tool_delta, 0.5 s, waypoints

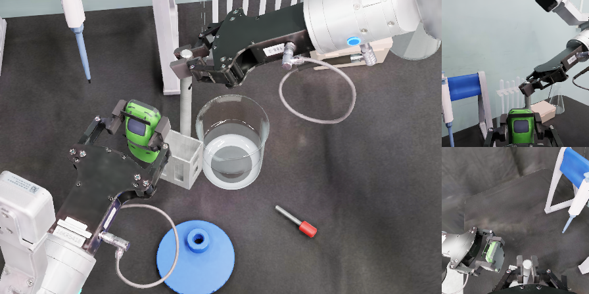R -34 495 345, -88 48 3, 16 22 96, 12. L -82 519 285, 42 -6 91, 91 -3 -42, 40. Camera 784, 0 89 45, 100 0 0

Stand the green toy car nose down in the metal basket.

R500500500500500500488 L503515517501520498486
